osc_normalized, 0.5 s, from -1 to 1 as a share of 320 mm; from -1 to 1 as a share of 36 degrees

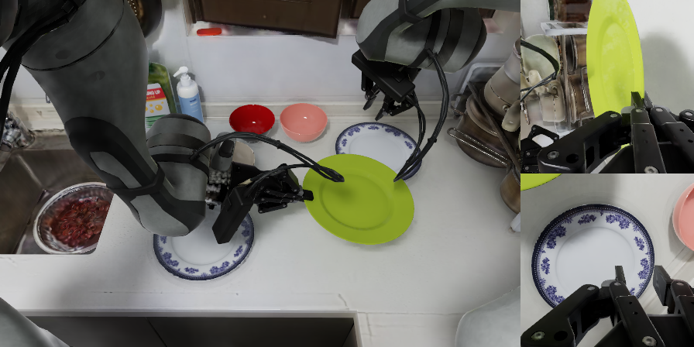R 554 -244 170, 17 14 -98, 75 62 22, 32. L 336 -77 137, 8 -92 -39, -3 39 -92, 2. Camera -104 1 722, 65 2 -76, 1 -100 -2

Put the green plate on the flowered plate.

[0.000, 0.000, 0.000, 0.000, 0.000, 0.000, 0.27, -0.024, 0.445, 0.006, 0.003, 0.000, -0.001, 1.00]
